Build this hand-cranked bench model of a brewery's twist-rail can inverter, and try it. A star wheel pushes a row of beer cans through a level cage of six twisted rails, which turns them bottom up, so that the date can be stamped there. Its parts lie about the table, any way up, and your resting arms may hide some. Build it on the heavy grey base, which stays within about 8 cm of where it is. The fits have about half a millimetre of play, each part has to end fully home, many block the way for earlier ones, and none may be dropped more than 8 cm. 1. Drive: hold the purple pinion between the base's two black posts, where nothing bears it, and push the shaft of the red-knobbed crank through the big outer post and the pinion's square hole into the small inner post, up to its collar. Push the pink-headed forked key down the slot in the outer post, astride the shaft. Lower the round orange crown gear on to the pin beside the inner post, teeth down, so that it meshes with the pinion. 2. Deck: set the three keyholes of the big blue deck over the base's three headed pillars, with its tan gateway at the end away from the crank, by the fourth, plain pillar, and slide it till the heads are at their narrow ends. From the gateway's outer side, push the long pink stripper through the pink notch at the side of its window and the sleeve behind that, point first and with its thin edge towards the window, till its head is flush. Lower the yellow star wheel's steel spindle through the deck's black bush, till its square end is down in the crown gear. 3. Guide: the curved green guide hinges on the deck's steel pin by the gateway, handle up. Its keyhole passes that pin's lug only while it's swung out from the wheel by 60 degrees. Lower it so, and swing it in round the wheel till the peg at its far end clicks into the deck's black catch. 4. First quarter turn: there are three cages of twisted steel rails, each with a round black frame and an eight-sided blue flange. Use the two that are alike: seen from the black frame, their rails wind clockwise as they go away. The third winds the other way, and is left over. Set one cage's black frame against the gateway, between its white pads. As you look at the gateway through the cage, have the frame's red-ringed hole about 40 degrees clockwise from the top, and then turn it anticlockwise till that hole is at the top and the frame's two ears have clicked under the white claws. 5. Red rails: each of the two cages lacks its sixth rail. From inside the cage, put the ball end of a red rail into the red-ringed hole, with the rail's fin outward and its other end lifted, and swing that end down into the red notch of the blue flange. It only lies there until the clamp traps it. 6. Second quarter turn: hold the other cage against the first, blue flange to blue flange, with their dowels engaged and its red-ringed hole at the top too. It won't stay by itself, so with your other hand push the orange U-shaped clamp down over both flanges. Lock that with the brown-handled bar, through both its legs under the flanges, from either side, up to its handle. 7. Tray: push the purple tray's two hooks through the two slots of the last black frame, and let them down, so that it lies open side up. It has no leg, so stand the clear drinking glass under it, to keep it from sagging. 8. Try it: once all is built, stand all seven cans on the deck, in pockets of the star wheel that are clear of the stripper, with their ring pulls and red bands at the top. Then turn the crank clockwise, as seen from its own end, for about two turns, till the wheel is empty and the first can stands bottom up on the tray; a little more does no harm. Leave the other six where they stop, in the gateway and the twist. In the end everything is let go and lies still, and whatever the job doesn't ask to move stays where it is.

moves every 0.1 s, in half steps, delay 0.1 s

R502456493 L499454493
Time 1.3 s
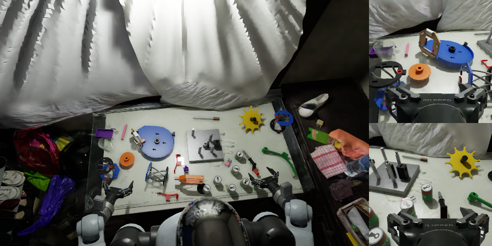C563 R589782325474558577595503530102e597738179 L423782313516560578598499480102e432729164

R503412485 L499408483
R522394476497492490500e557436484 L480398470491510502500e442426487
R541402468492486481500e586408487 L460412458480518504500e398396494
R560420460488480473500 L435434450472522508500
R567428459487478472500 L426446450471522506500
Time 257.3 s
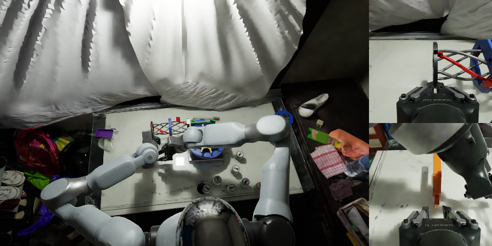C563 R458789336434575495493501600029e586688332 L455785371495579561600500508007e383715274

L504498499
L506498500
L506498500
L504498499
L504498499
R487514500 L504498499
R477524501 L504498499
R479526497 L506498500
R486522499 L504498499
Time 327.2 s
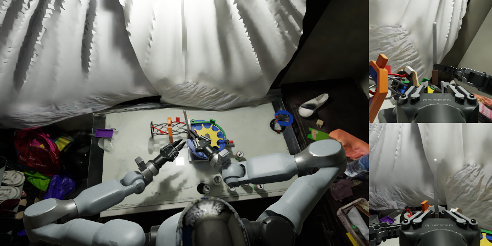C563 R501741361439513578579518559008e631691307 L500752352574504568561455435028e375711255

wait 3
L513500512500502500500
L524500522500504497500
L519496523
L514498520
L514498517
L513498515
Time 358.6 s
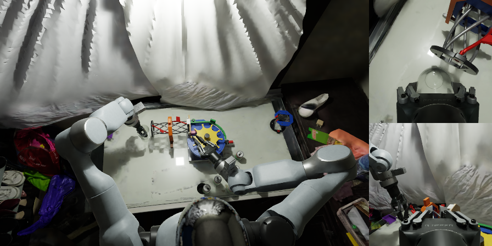C563 R507740353439512579579518558015e636690301 L442787378512599509555501416073e424648306

hold
L500508500
L500514500
L500518497
L500514500500500497490
L500510503
L498512501
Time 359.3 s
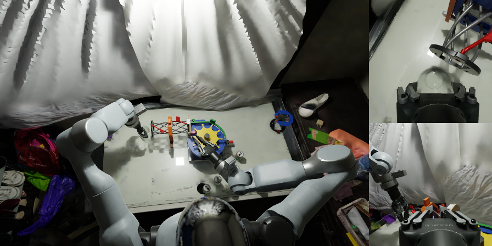C563 R507740353439512579579518558015e636690301 L442790378513599510555501416073e423649307

L500514500
L500510500
L500504500
hold
hold
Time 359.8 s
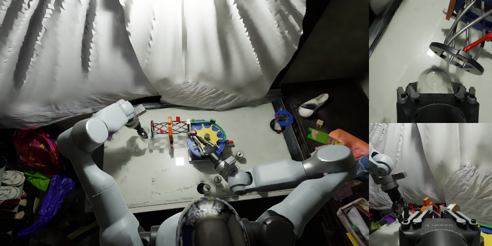C563 R507740353439512579579518558015e636690301 L442792378513599509555501416073e423651307

hold
L498502501500500500514
L498502501500500500508
L500500500500500500505
hold
hold
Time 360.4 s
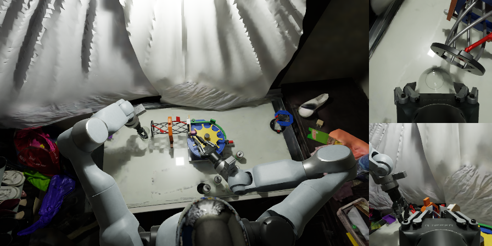C563 R507740353439512579579518558015e636690301 L442792378513599510555501416080e423650307

hold
L495476494
L491450492
L462450498500508506500
L439466499498514513500
L449482501498510510500
L448492510498512510487e497506503
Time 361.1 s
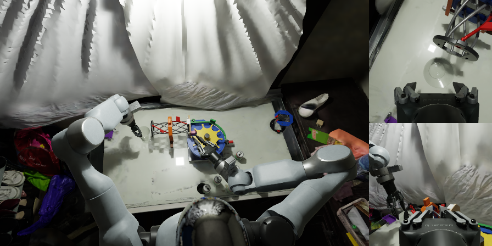C563 R507740353439512579579518558015e636690301 L434782378509599508548503413080e423646304

L434502509494516515487
L431504511497514515491
L429506512497516515500
L426510508496518517500
L428512508496516517500e491526511
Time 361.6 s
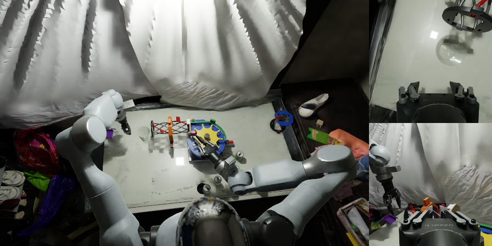C563 R507740353439512579579518558015e636690301 L419783379498600504535505407068e424648306

L430514510496516514500e485530510
L431520511496516514500
L430520510496516517500
L430520510496516517500
L428522508497518515500e486536509
